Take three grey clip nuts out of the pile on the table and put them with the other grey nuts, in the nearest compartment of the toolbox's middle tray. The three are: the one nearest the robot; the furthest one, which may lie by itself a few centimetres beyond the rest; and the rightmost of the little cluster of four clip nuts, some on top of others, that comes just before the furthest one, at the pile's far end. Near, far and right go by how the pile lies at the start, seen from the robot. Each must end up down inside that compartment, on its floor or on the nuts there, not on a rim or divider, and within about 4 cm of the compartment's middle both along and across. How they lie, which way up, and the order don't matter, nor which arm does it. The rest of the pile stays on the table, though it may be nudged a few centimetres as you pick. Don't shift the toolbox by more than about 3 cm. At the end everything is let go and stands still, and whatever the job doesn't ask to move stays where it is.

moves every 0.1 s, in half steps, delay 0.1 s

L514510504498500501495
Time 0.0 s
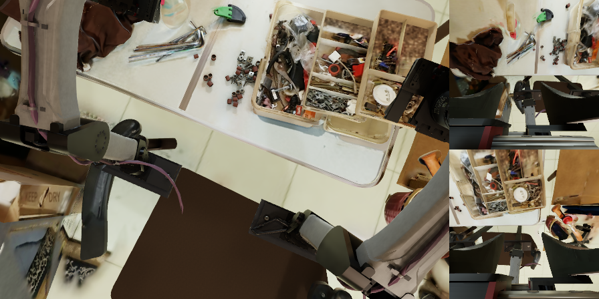C582 R586637285520588543592499461087 L460639341516590540593500462087

L529520508496500501500
L564546521487500506485
L590564531481498507488
L606580537476496511481
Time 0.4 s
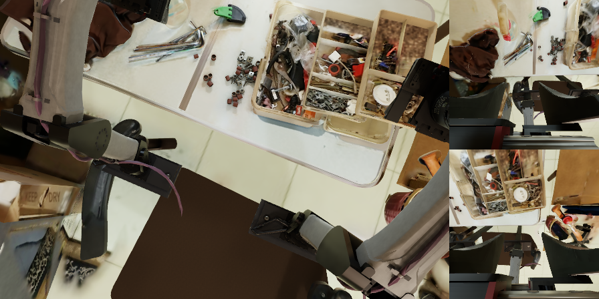C582 R586637285520588543592499461087 L467643343516592535591499459075

L608582538478492510487
L609576540480490512480
L610566544486490508487
L609566542488490508481
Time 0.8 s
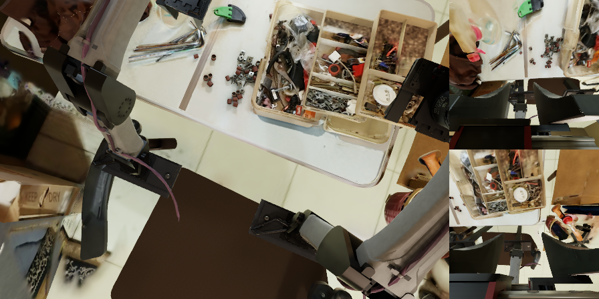C582 R586637285520588543592499461087 L486660348509598518591500458050

L606574537486492508487
L600584532485492506480
L596592529487494504487
L583596522487494504492
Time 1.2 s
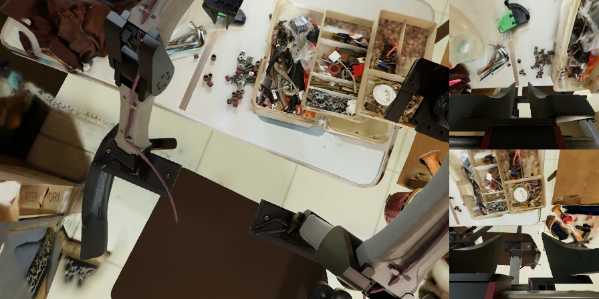C582 R586637285520588543592499461087 L503676355503600508591501459026

L577600516485496504500
L560594508488496503500
L546588502490496501500
L535568498494496500500
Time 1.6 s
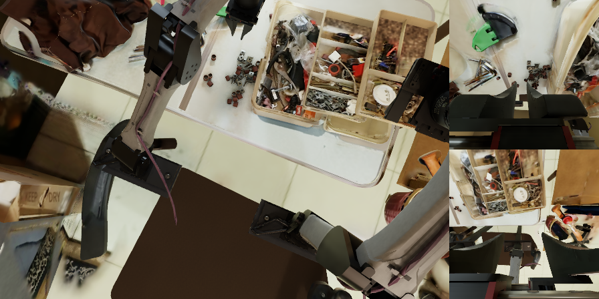C582 R586637285520588543592499461087 L512694357497600500592503460022

L526560495494498500500
L518550491494498500500
L515542487
L511524489
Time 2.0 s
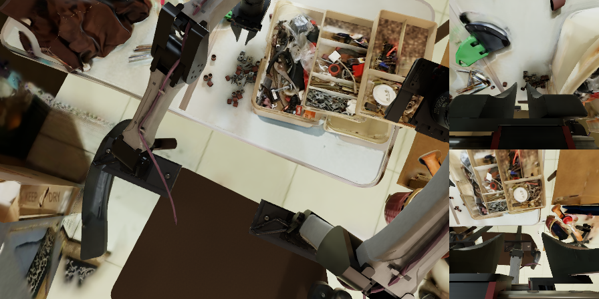C582 R586637285520588543592499461087 L515703358496600498592503461022

L512514490
L512510490
L512508492
L512508492
L512506492
L512506492
L512506492
L512506492
L512506492
L510506493
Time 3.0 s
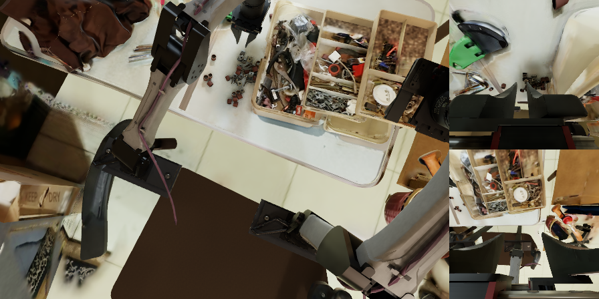C582 R586637285520588543592499461087 L516704357497600498592502462022

L507506496
L504506499
L504506499
L504506499
L504506499
L502506499
L502506499
L502506499
L502506499
L502506499
L502506499
L502504499
L502504499
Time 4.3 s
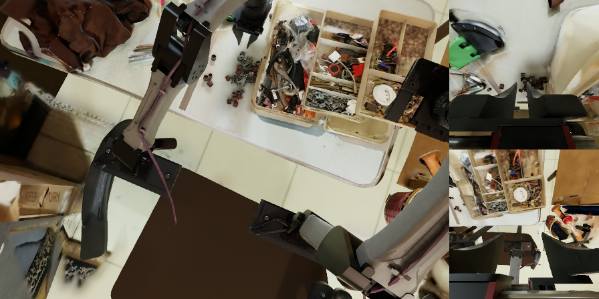C582 R586637285520588543592499461087 L516705357497600497592502462022

hold
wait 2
L502510493
L501516487
L498520484
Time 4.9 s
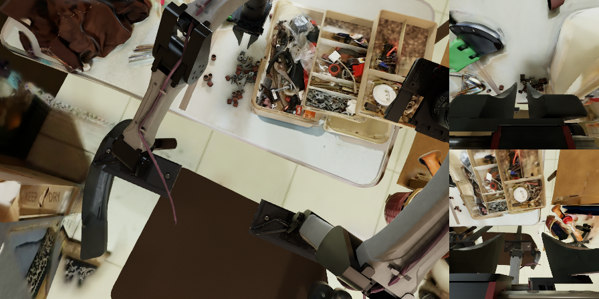C582 R586637285520588543592499461087 L516708356497600497592502462022

L499508490
L502498499
L502498501
L502500501
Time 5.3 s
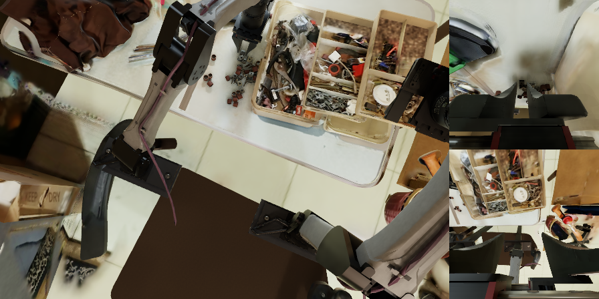C582 R586637285520588543592499461087 L516713355496600495592502462022

L500502500
L500508500
L500516500
L500514500
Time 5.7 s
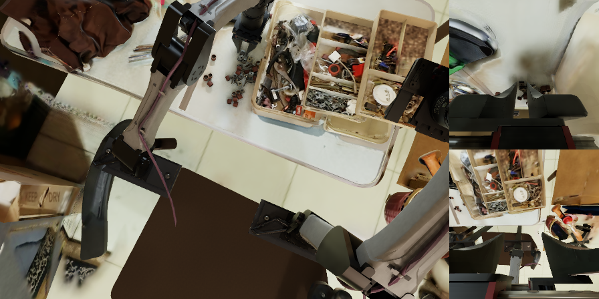C582 R586637285520588543592499461087 L516713355497600497592502462022

L499514498
L499514498
L499514498
L500514500
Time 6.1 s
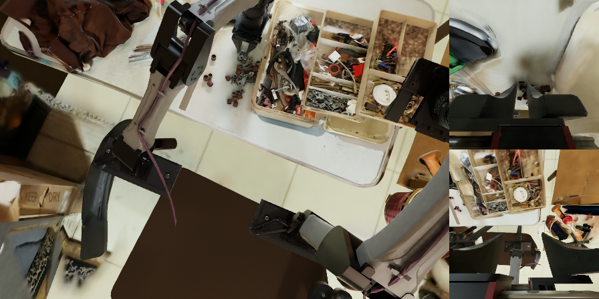C582 R586637285520588543592499461087 L516713355497600497592501462022

L500514500
L500514500
L500514500
L500514500
L500514500
L500514500
L500514500
L500514500
L500514500500500500495
L500512500500500500495
L502512499500500500493
L501512498500500500493
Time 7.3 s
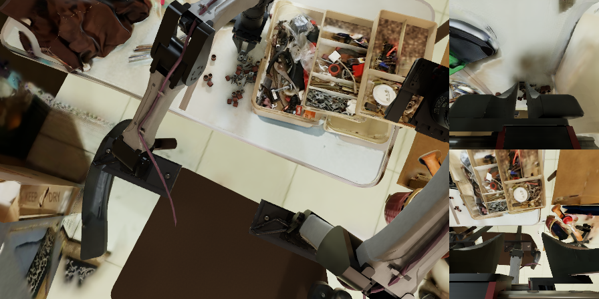C582 R586637285520588543592499461087 L516713355497600497592501462016

L500510500500500500493
L498508501501500502495
L498504501501500502495
L498502501502500501495
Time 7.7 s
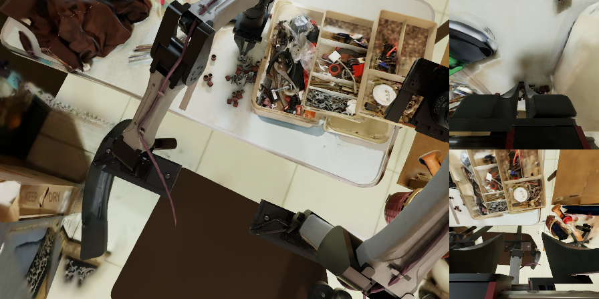C582 R586637285520588543592499461087 L517713355498600497592501462011

L499484504504500499495
L502468506505500496506
L500440506510500493500
L500412508515500487500
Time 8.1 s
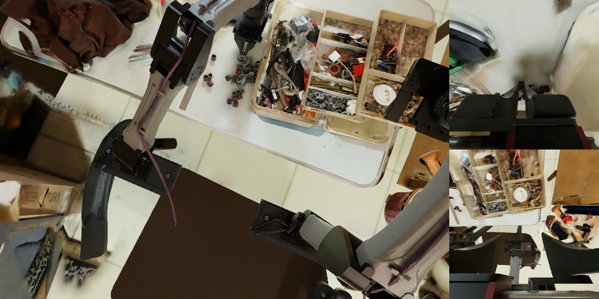C582 R586637285520588543592499461087 L517713355498600497592501462011

L498390507518500484500
L495376505520500484500
L493400504517500487500
L492430502510500491500
